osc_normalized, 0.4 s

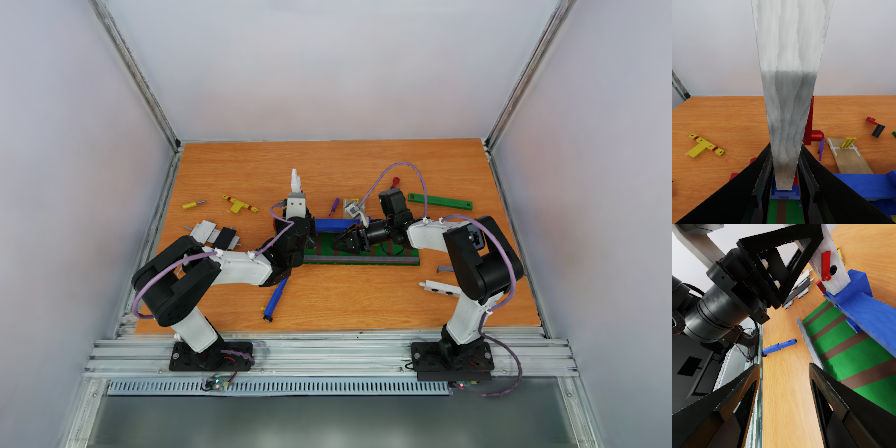R 273 -14 115, -10 95 -31, 68 -16 -71, 50. L 367 92 153, 97 -2 -23, -2 -100 0, 21. Camera -173 -9 944, 52 0 -85, 0 -100 0

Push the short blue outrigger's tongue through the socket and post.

[0.000, 0.000, 0.000, 0.000, 0.000, 0.000, -0.09, -0.053, 0.012, 0.008, 0.008, 0.009, 0.012, 0.25]
